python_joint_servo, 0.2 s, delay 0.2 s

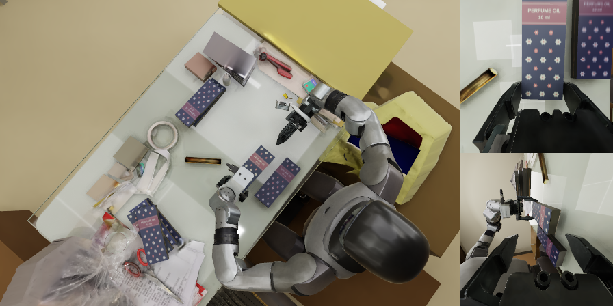R joints -47 -46 53 53 71 56 78, 243 -122 75, 6 95 -30, 4 -30 -95, 78. L joints -58 49 -68 3 -21 32 -49, 259 64 35, -5 -42 -91, -100 6 2, 61. Camera 239 115 1131, 9 -10 -99, -78 -63 -1
right.servo_j([-0.816, -0.795, 0.933, 0.933, 1.247, 0.980, 1.359])
right.gripper.move(0.078)
left.servo_j([-1.012, 0.863, -1.194, 0.049, -0.372, 0.555, -0.864])
left.gripper.move(0.061)

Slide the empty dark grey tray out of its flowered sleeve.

right.servo_j([-0.835, -0.694, 0.949, 1.071, 1.237, 0.970, 1.405])
right.gripper.move(0.079)
left.servo_j([-1.002, 0.827, -1.213, 0.144, -0.336, 0.465, -0.862])
left.gripper.move(0.058)
